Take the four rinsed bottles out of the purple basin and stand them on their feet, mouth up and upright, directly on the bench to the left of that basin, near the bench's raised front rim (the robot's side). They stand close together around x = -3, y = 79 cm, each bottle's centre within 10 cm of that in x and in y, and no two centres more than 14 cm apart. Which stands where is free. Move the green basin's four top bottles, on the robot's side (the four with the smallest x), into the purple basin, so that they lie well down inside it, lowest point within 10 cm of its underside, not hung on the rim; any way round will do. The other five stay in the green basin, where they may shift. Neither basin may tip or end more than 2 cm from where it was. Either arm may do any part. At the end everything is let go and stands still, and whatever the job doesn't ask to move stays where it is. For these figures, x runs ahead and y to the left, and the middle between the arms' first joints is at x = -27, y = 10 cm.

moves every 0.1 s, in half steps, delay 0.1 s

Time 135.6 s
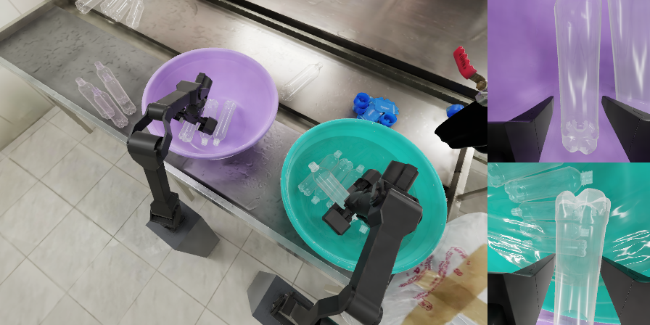C566 R573664295500592539430528434048 L449701378469594516590534471060

R502492499
R502500499
hold
hold
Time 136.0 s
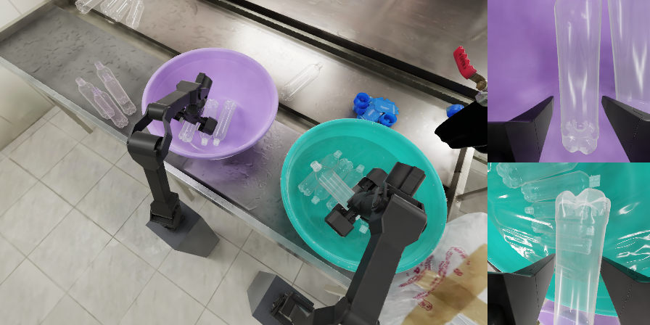C566 R574661295504591542431533435048 L449701378469594516590534471060

R495496521505492496500
R483486573514468486500
R457470642526440473500
R418456697539416462500
R368444723551402453500
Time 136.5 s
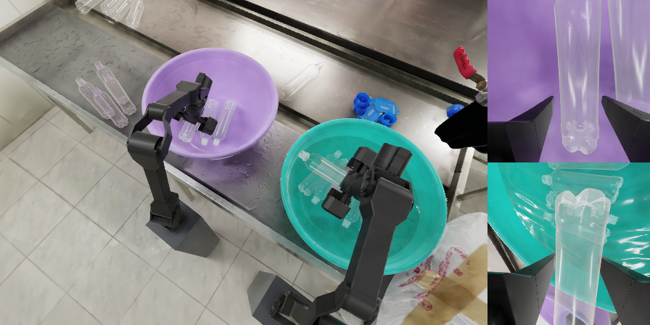C566 R568658314501584554456549424048 L449701378469594516590534471060

R316440721557398453500
R282442693560402454500
R276448648558416461500
R306458599549434471500
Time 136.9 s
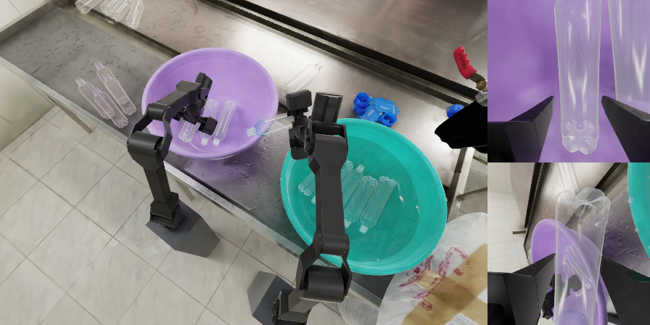C566 R530648355477561576525579444048 L449701378469594516590534471060

R376474551530460484500
R454490519512484493500
R493500505
hold
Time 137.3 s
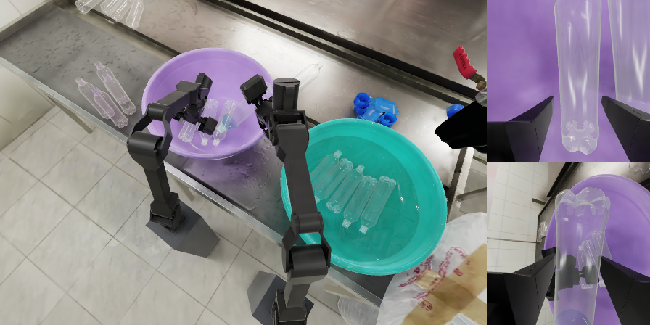C566 R508644365463550578545584468048 L449701378469594516590534471060

hold
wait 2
L508482504502500495500
L535434513514504480500
L567370513528510460500
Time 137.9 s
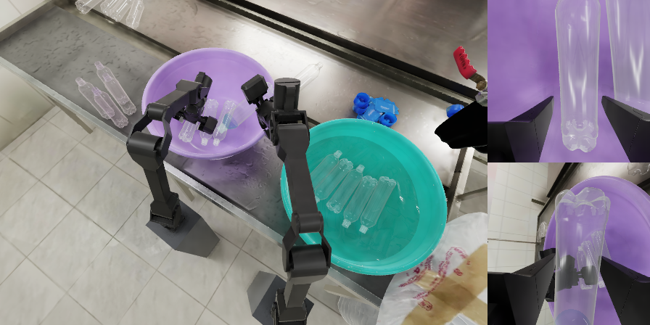C566 R509644365463550578545584468048 L450698379472594517590532472060

L590312500539518445500
L596274472545524438500
L590262438547530437500
L574278412543532443500
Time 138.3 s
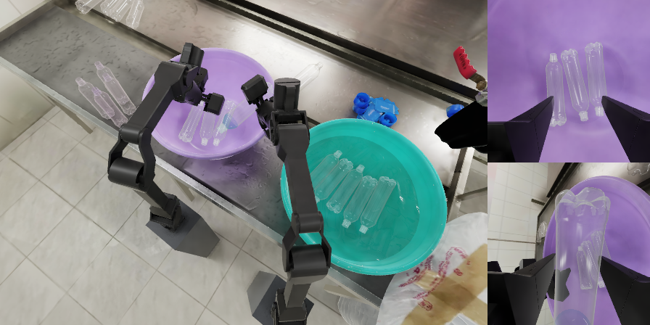C566 R509644365463550578545584468048 L467661378511589543594505465060

L551322408535530457500
L530392431521520475500
L512458470509508490500
L502494493
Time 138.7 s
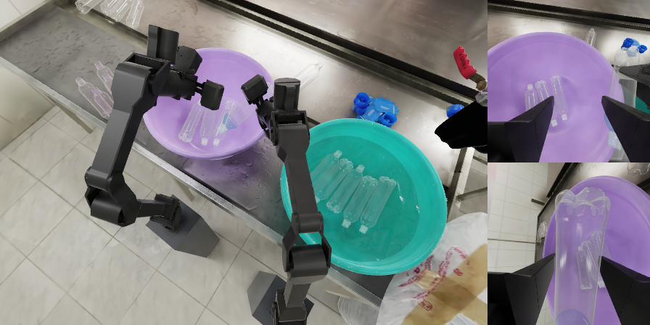C566 R509644365463550578545584468048 L477630363541572556586490450060

hold
hold
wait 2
L528516460496520501500
L570546384489558506500
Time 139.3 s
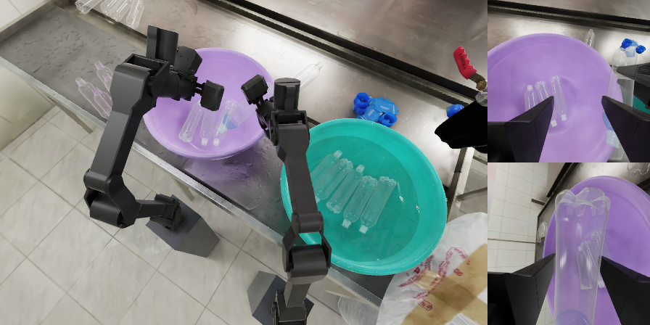C566 R509644365463550578545584468048 L477630362542572556585490449060

L576556360488570507500
L538532419493540503500
L508508482499510498500
hold
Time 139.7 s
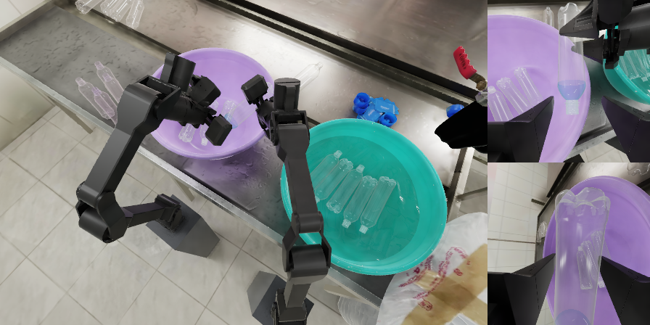C566 R509644365463550578545584468048 L487637343556575535564488424060

hold
hold
hold
L507506506501500502515
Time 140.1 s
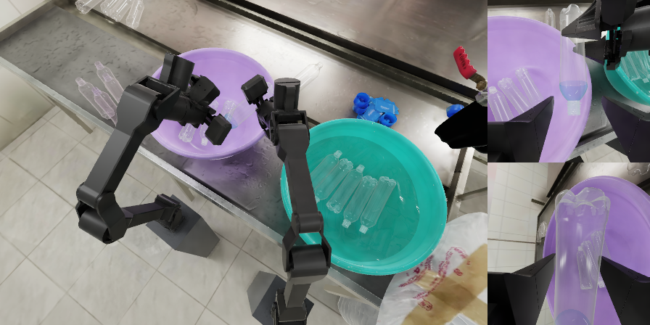C566 R509644365463550578545584468048 L487637343556575535564488424060

L513512512501498502515
L516516515500498500505
L515516516
L514514514
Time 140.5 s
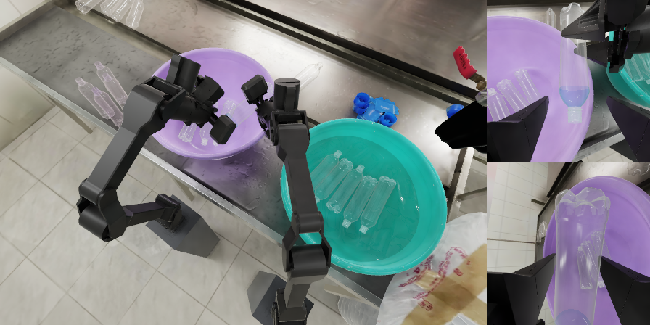C566 R509644365463550578545584468048 L490640345555575536565488425073

L509508507
L508508505
L508510505
L509514507
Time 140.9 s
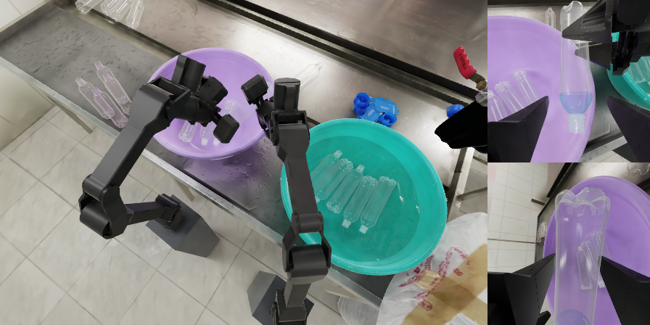C566 R509644365463550578545584468048 L492641347555575536565488425073

L508512505
L507510506
L506510504
L506508504
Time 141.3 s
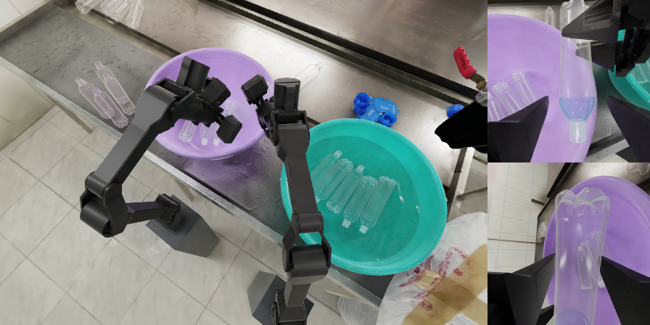C566 R509644365463550578545584468048 L493644348555575536565488425073

L506508504
L506508504
L505508502
L503508503
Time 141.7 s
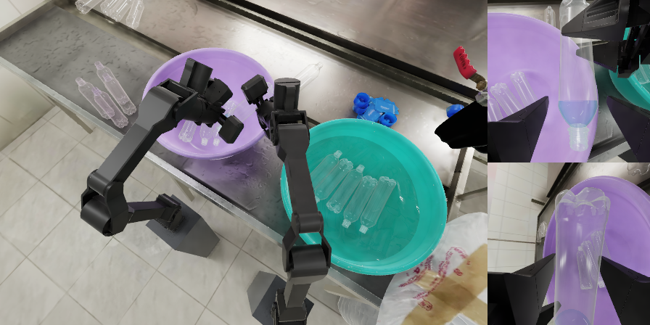C566 R509644365463550578545584468048 L494645349555575536565488425073

L506508504
L506508504
L506508504
L504508505
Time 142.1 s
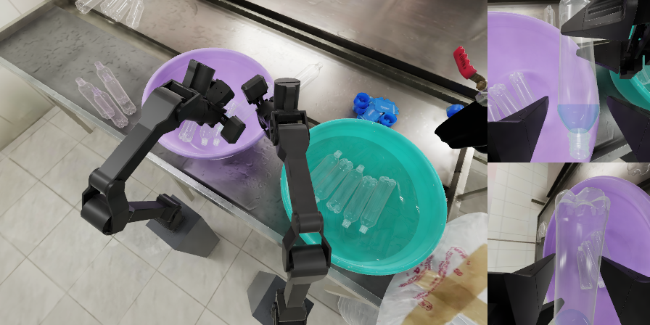C566 R509644365463550578545584468048 L495646349555575536565488425073

L506508504
L505504502
L503502501500500500495
L500502500500500500495
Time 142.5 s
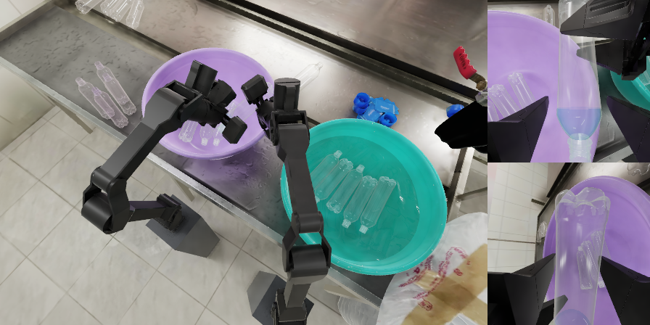C566 R509644365463550578545584468048 L496648350555575536565488425072

L500502500500500500492
L500500500500500500492
L500500500500500500495
L500500500500500500492
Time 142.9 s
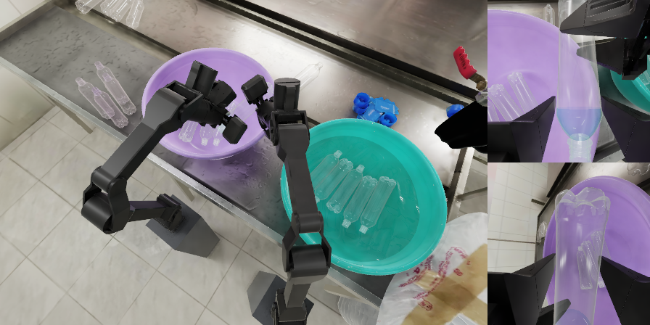C566 R509644365463550578545584468048 L496648350555575536565488425057

L500500500500500500492
L500500500500500500492
L500500500500500500492
L500500500500500500495
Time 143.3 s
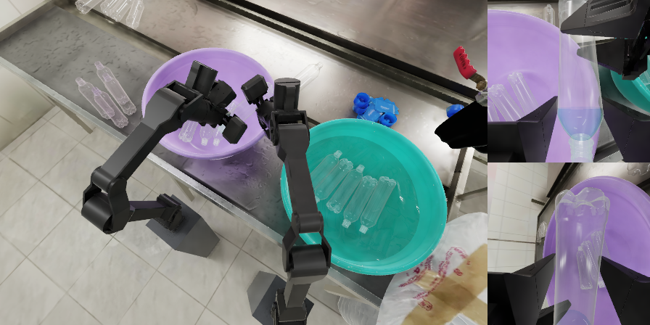C566 R509644365463550578545584468048 L496648350555575536565488425049

L500500500500500500492
L500500500500500500495
L500500500500500500495
L500500500500500500506
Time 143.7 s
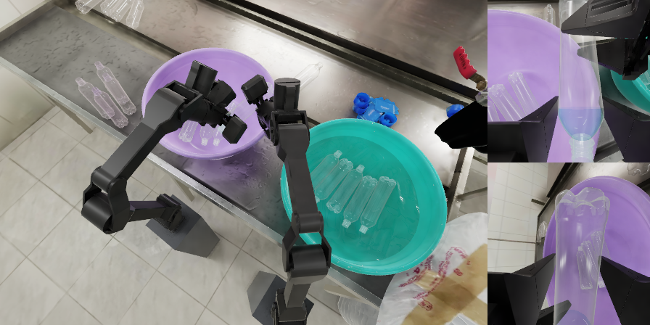C566 R509644365463550578545584468048 L496648350555575536565488425048

hold
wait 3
R500500500500500500534
R498498501500500500534
R500500500500500500523
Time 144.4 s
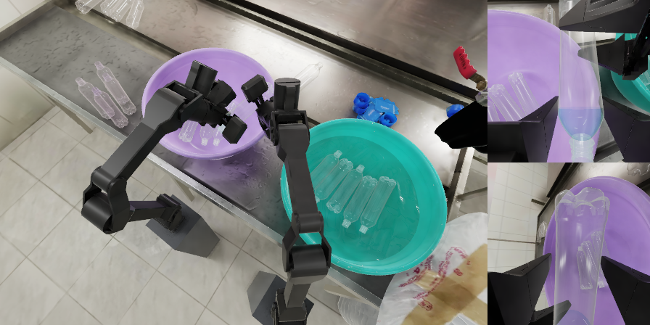C566 R509644365463550579545584468070 L496648350555575536565488425048

hold
hold
hold
hold
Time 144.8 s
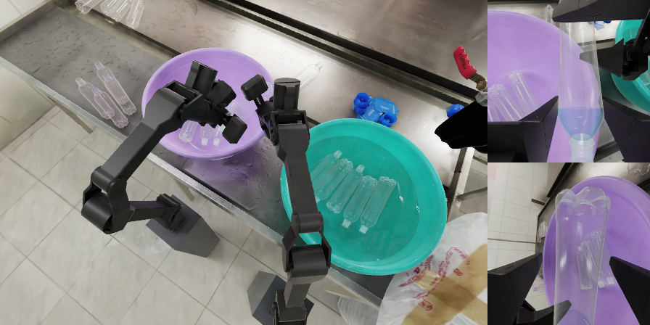C566 R509644365463550578545584468081 L496648350555575536565488425048

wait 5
L481530529494482502500
L443588575486446503500
L427608583484436502500
L455564545491462499500
L490514508497492499500
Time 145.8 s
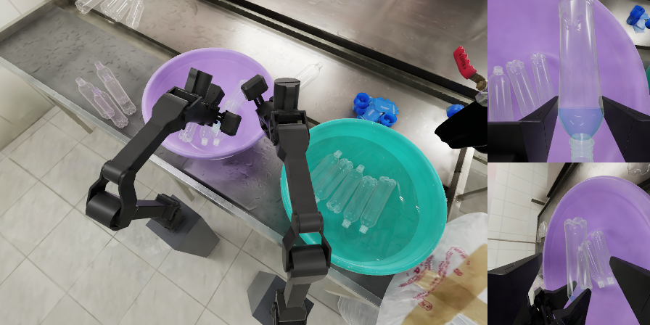C566 R509644365463550578545584468081 L486662361541579545585485449048

hold
hold
hold
hold
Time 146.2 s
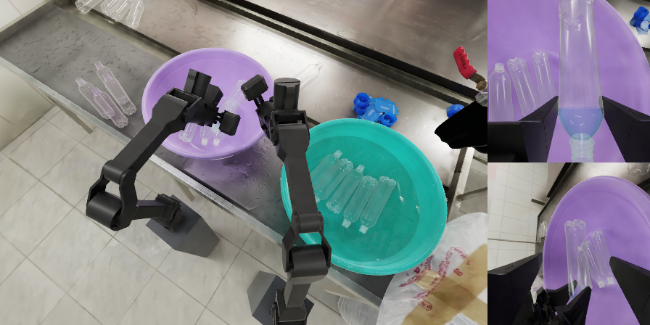C566 R509644365463550578545584468081 L486663362541579545585484450048

L488534524498488507500
L453610567493460520500
L417668585490440531500
L420646560493448528500
L458568524499474515500
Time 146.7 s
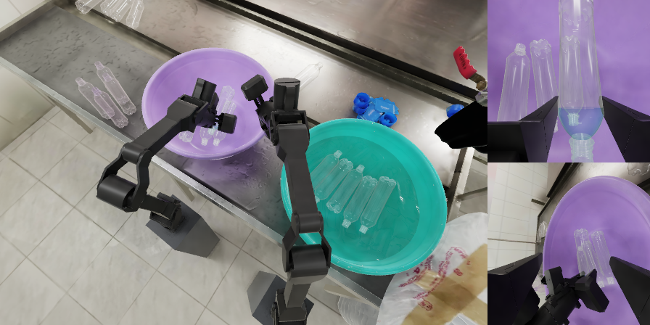C566 R509644365463550578545584468081 L476685373516585550597497475048

L491514505501494502500
hold
hold
hold
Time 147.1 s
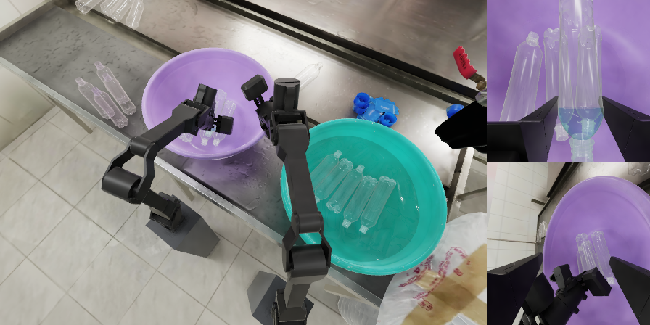C566 R509644365463550578545584468081 L473690374510586550598500481048

hold
L500504500
L500508500
L501510502498500501500
L501510502
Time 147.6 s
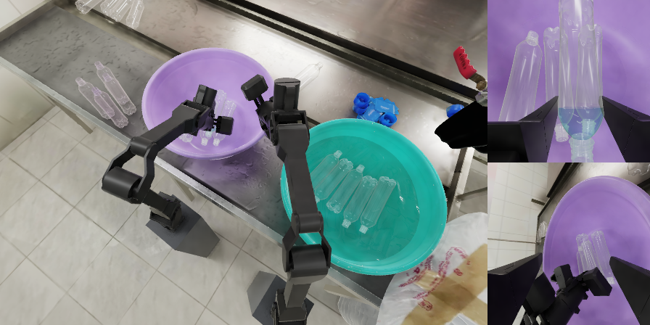C566 R509644365463550578545584468081 L473691374510586550598500481048

L499510503
L499510503
L498510501
L500510500498500501500
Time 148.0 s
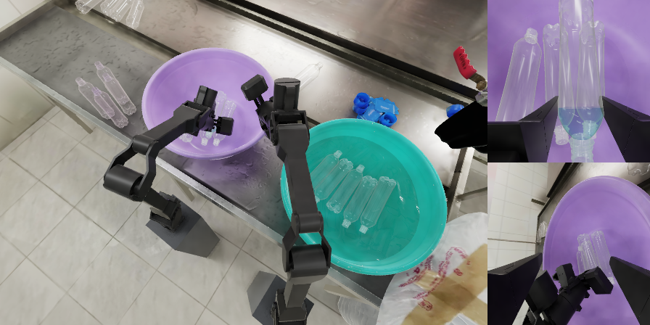C566 R509644365463550578545584468081 L473692375510586550598500481048

L500510500
L499510503
L501510502
L500512500498502501500
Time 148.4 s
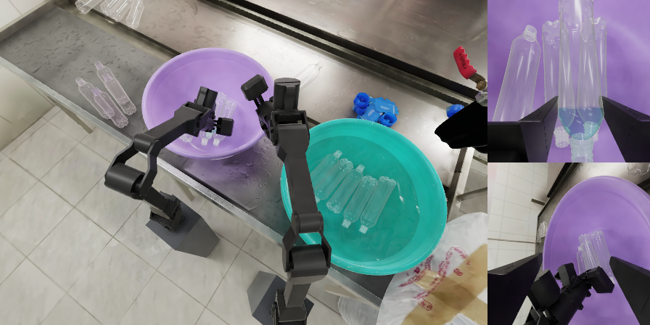C566 R509644365463550578545584468081 L473694375509587549598500481048

L500506500
L501502502498500501514
L501500502500500500513
L500500500500500500508
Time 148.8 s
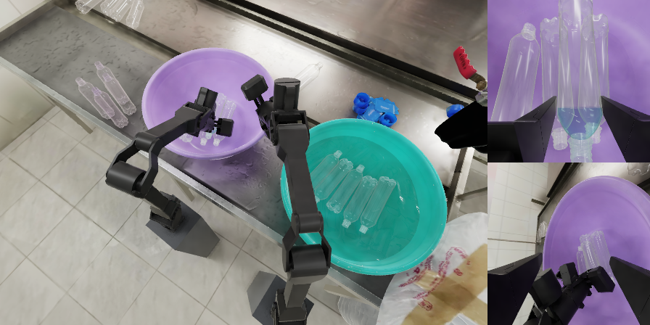C566 R509644365463550578545584468081 L472695375509587549598500480058

hold
hold
hold
hold
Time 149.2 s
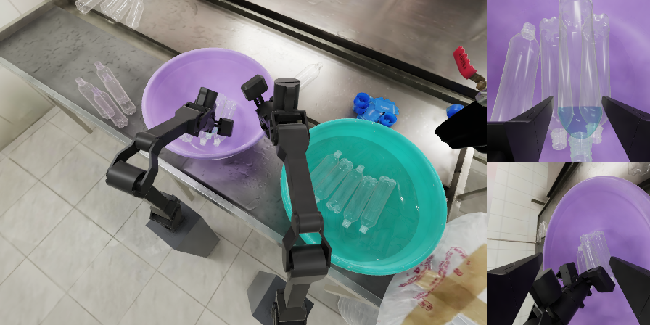C566 R509644365463550578545584468081 L472695375509587548598501480060

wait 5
L501490504
L502464510501500497500
L502430516500498496500
L499400515502498493500
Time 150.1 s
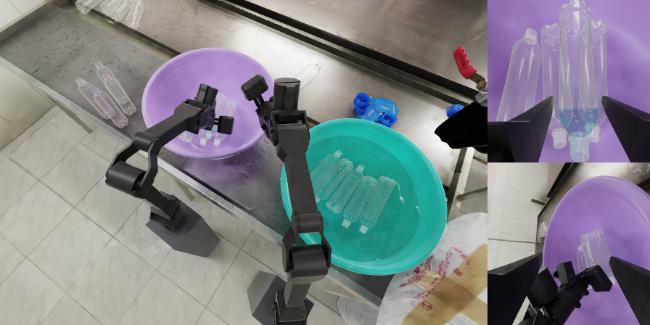C566 R509644365463550578545584468081 L473691377510587549598500481060

L496380508502498493500
L493370498502498493500
L489372487502500493500
L486386480502498493500
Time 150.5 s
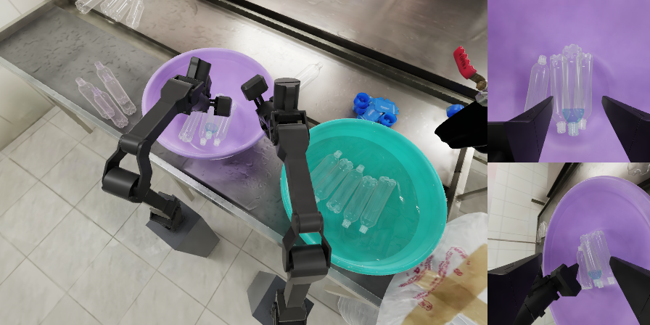C566 R509644365463550578545584468081 L472667378513586550598495482060

L487412477
L491446482500500496500
L495478491
L499496498
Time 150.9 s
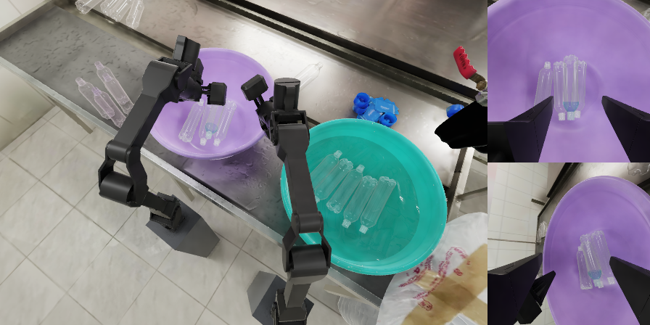C566 R509644365463550578545584468081 L470652375516585550598492483060

hold
hold
hold
hold
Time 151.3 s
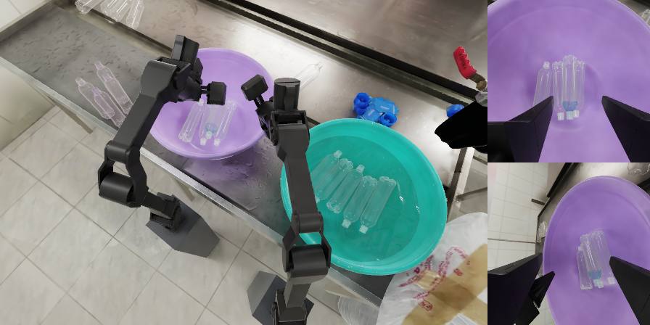C566 R509644365463550578545584468081 L470651374517585550598491482060

hold
hold
hold
hold
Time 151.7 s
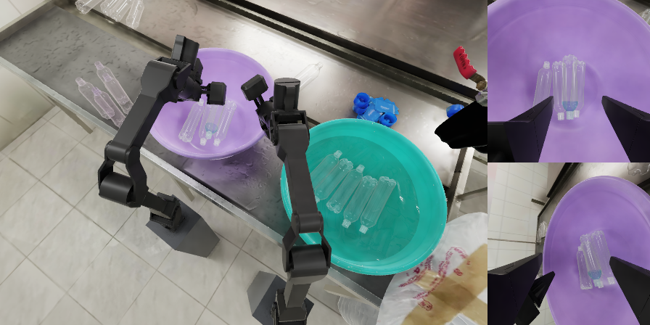C566 R509644365463550578545584468081 L470652374517585550598491482060

hold
hold
hold
hold
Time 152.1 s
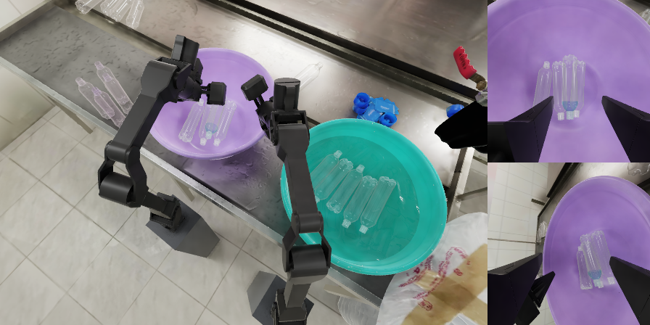C566 R509644365463550578545584468081 L470652374517585550598491482060

hold
hold
hold
hold
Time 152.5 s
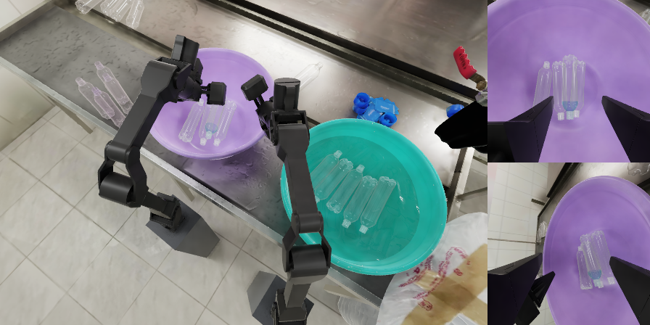C566 R509644365463550578545584468081 L470652374517585550598491482060

done
